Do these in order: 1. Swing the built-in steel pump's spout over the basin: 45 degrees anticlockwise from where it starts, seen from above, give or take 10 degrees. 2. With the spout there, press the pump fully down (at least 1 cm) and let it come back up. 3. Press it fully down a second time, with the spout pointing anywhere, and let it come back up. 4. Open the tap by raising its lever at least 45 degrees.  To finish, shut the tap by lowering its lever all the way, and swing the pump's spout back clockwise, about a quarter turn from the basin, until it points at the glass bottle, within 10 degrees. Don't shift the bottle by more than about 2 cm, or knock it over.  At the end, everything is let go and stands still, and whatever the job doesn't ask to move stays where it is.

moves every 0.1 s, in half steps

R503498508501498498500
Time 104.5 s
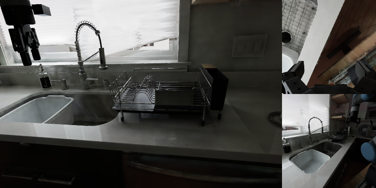C522 R410525389500600501524501403085

R515496531500494496500
R531494568501486492500
R545492616502476486500
R556494673502466479500
R552502732505458474500
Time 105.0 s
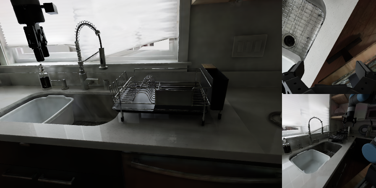C522 R416524401505600502533501406085

R535516790508450471500
R519518742508460477500
R489536781510456476500
R481532708508468482500
R447550756511462479500
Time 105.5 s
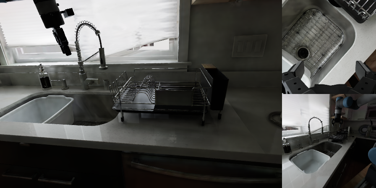C522 R419526439517598509553499415085

R451542697509472484500
R408564750512464481500
R420554692510472487500
R372578743514464482500
R393564685510472487500
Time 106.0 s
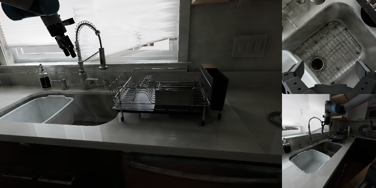C522 R407534473524595519566498425085

R341590725515466485500
R370574668512474488500
R319598696516468488500
R355578646513476490500
R309600663516470489500
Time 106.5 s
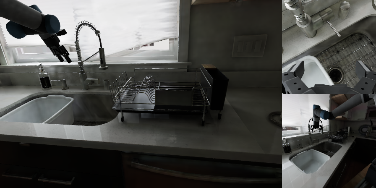C522 R386546501526592530577499436085

R350578618512478492500
R316594627514474493500
R299602620514474493500
R338584591511480494500
R344580578511482494500
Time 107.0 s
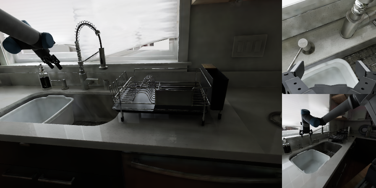C522 R362557519526588539584500446085

R378564556509486495500
R414546537505490498500
R445532522503494499500
R469520511
R485512504
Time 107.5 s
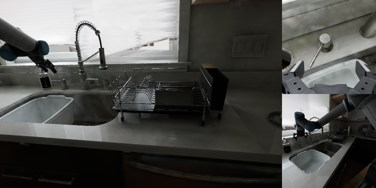C522 R348564526525587544587500451085

R491510500
R496508500
R496506500
R498504499
hold
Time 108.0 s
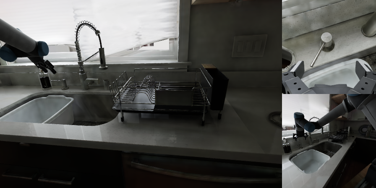C522 R347565526525587544587500451085

hold
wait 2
R506532520500502500500
R517594556500508500500
R521628572500510500500
R520612565500510500500
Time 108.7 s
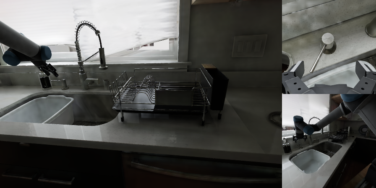C522 R347573530525587543586500449085

R515582546500508500500
R510546526
R507522514
R506510507
R505504504
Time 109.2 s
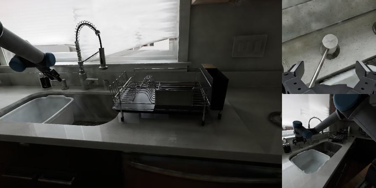C522 R349581535527587542585500447085

R505502502
R504500502
hold
hold
R503498499500496500470
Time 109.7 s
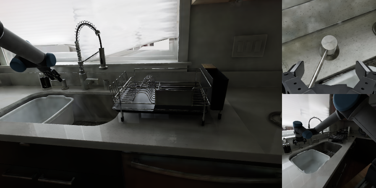C522 R349582535527587542585500447085

R503498499500492500470
R505496498500484500460
R508496497500476500460
R510492498500468500464
R512492497500460500479
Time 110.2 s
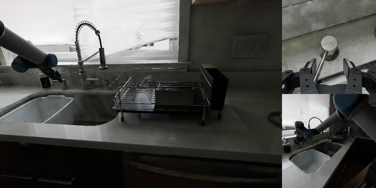C522 R350582535523587544589500455045

R514490497500456500480
R516490498500454500481
R514490497502456501484
R514490497502458501485
R512490497502464501486
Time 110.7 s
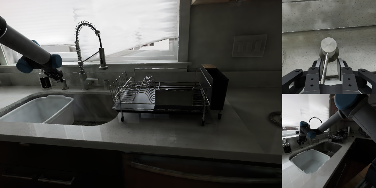C522 R353582535512587548597500476023

R510490498500472500487
R505490498500480500493
R503490499501488498493
R501478513500494500500
R501468527
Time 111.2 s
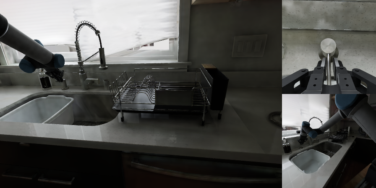C522 R354581535507587549599500486012

R501468527
R499476522
R499486513
R499494506
hold
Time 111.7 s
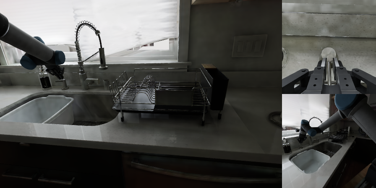C522 R354577538507587549599500486012

hold
hold
hold
hold
R498504499500500500488
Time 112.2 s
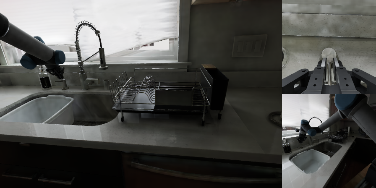C522 R354577539507587549599500486012

R498506499501500498488
R498510499501500498488
R498514499
R496518498
R496520498
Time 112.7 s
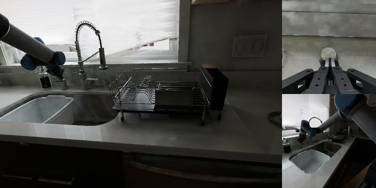C522 R354579539507587549599500486001

R497520497
R497520497
R497522497
R497524497
R498524495
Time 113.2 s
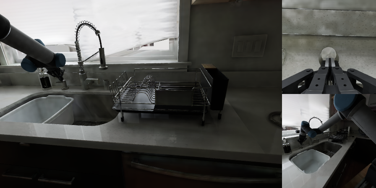C522 R354581539508586550599500486001

R498524495
R498522495
R498520495
R496520494
R496520494
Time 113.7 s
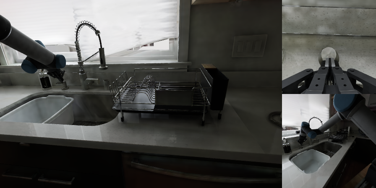C522 R354582539508586550599500486001

R496520494
R496520494
R496522494
R497522492
R497524492
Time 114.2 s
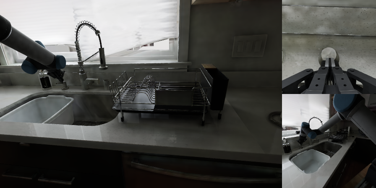C522 R354582539508586551599499486001

R500500500500500500499
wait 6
R497482497
R496460494496500500499
R496462494
R496468494
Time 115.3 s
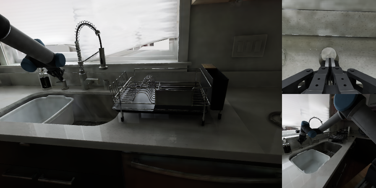C522 R354580539508586550599499486001

R497478497
R496486498
R498488499
R497490501
R497492501
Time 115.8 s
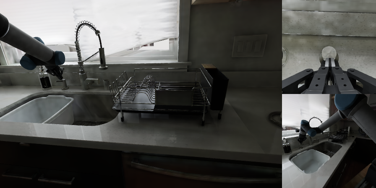C522 R354578538508587549599499486001

R499494502
hold
hold
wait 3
R500508500
R501516503501498503499
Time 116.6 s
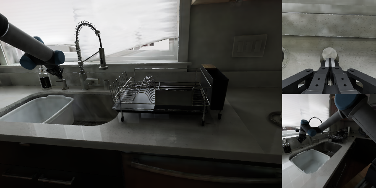C522 R354577538508587549599499486001

R502522501
R500528500
R502532496
R502532496
R502534495
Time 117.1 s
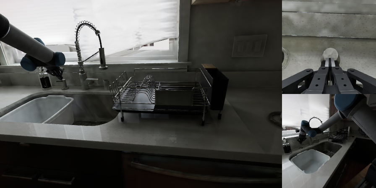C522 R353579539506586551599500487001

R502534495
R502532495
R503532493
R503532493
R503532493
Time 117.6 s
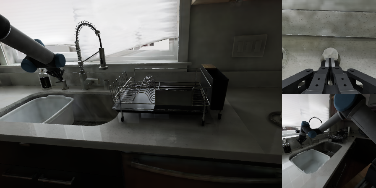C522 R353580539506586551599501487001

R503532493
R503532493
R503532493
R503532493
R503532493
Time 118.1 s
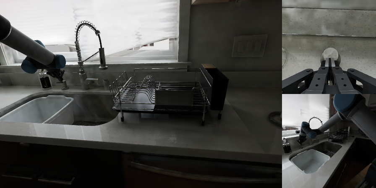C522 R353581539506586551599501487001

R503532493
R504532491
R504532491
R502534490
R502534490
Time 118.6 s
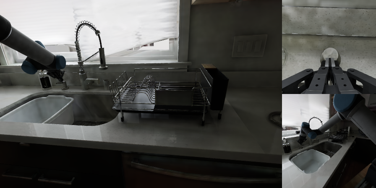C522 R353582539506585552599501487001

R502534490
R502536490
R502536490
R502538490
R500500500500500500499
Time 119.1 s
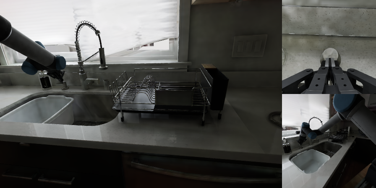C522 R353582539507585552599501487001

hold
hold
hold
R501506498
R499508497
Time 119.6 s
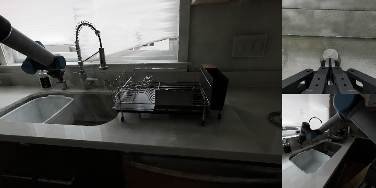C522 R353581539507585553599501487001

R499510497
R499510497
R499510497
R501488494494500499499
R502468490489502500499
R511444470489502500539
R519428452491502500539
R532418427496500500539
R544414408497500501539
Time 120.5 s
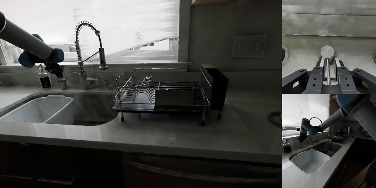C522 R355572535507586550599500486023

R541436422498500499525
R530458441498500499509
R520480465
R511492481
R507500490
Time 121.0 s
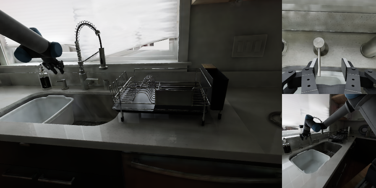C522 R359565527507586550599500486040

R503502493
R502504496
R500504500
R499504502
R498502504
R498502504
R498502504
R498502504
hold
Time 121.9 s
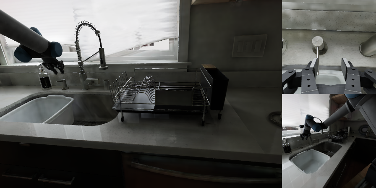C522 R360565526507587549599500486040

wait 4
R501502498
R507504499501496498500
R516508498502490495500
R529512499506482492500
R542516499507474488500
R554522497510468482500
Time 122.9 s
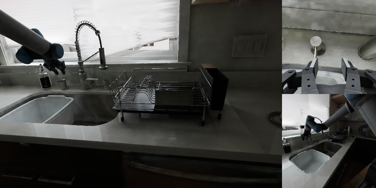C522 R362567527507586551600497493040

R566524494511462479500
R576528492514456473500
R584530488516452468500
R590530483518446464500
R595530478518444458500
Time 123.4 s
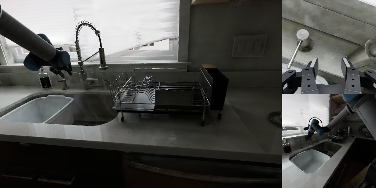C522 R373570526506581559597482515040

R597528473520442454500
R599526467521440448500
R600524461522440444500
R600520456521440442500
R596518450523442438500
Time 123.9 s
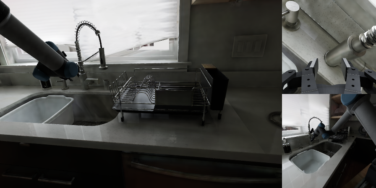C522 R387574521506572569580455540040

R594514445521444437500
R587512442520446434500
R581508439520450434500
R575506439517454436500
R568504438516458437500
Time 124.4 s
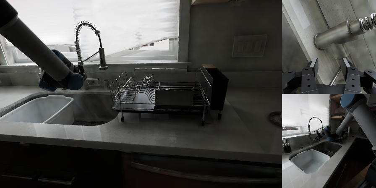C522 R399576513508562578547429552040

R561502441515462441500
R553500444513466445500
R546498450511470450500
R537498455510476456500
R529498463507482464500
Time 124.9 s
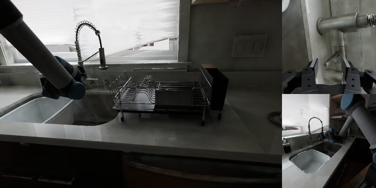C522 R407576505510554584516416552040

R521500472505488474500
R515500480503492484500
R510500487502496490500
R508500492
R504500495
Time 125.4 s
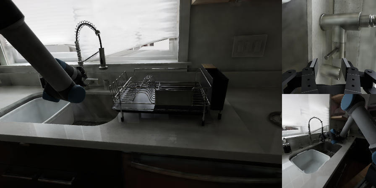C522 R409575503511552585506414551040

R504500495
R503500497
hold
hold
hold
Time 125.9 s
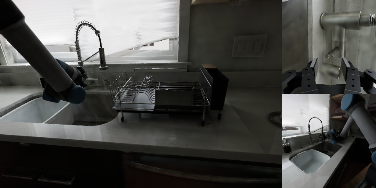C522 R409575502511551585506414551040

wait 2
R500506511
R501512522
R503518532
R502518531
R502520536
R501520538
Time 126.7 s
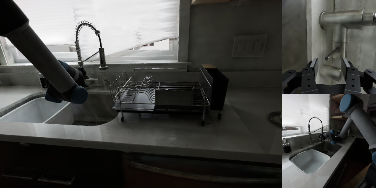C522 R410578506511551585506414551040

R502522540
R502522540
R502522540
R503524543
R503524543
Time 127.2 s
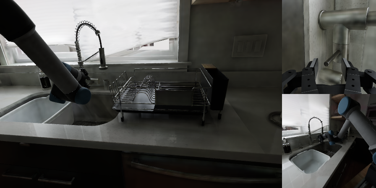C522 R411581511511551585506414551040

R501520538
R502510536
R502502536
R501482533
R502466531
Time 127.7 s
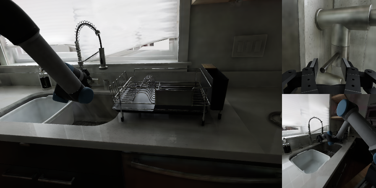C522 R411582517511551585506414551040

R501454533
R500444535
R502438540
R502438545
R503438554
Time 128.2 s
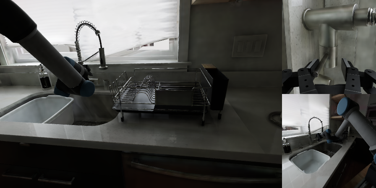C522 R412576522511552585506415552040

R504440561
R503452549
R501462538
R499474523
R498484514
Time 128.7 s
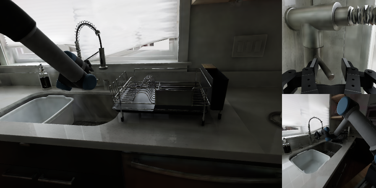C522 R413571527511552585506414551040

R497488507
R496490505
R496492505
R497494503
R497494501
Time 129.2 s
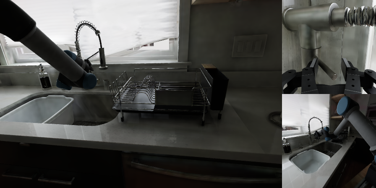C522 R413570529511552585506414551040

hold
hold
hold
hold
hold
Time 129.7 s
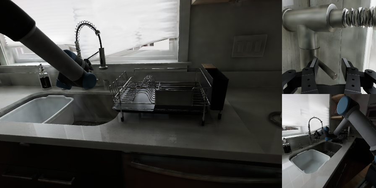C522 R412569529511551585506414551040

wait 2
R500510489
R498516480
R499518473
R498524469
R499526467
R499526467
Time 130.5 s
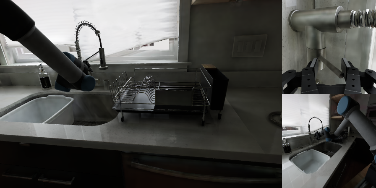C522 R412571525511551585506414551040

R501532468
R501536468
R501536472
R500542474
R500548474
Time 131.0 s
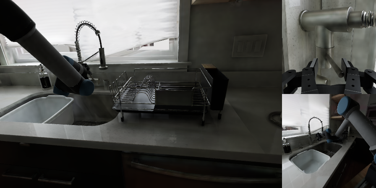C522 R411575521511551586506414550040

R501548478
R500552480
R501554483
R500554485
R501550487
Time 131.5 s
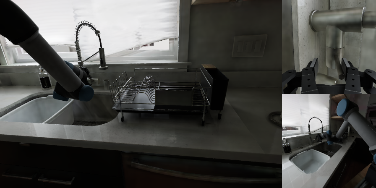C522 R411581518511551586506414550040

R502548490
R503542493
R502540495
R502536495
R502532495
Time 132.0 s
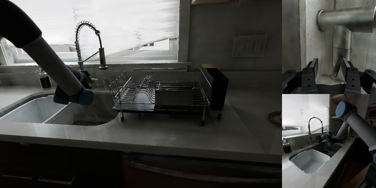C522 R411585517511551586506414550040

R502530496
R503528497
R503526497
R503524499
R502512490
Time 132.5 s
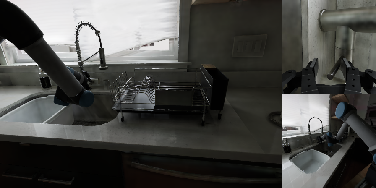C522 R411586517511550586505413550040

R501500483
R499476458
R496454435
R493438416
R490428404
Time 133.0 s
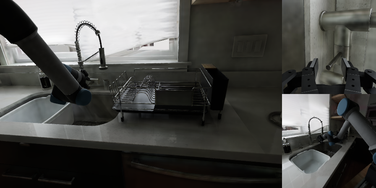C522 R410583512511551585506414551040

R492444422
R495462446
R498480469
R500490485
R502498495
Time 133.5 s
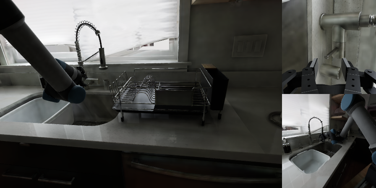C522 R409575503511551585506414551040

hold
R502504505
R502504505
R501504507
R500506504
R500506504
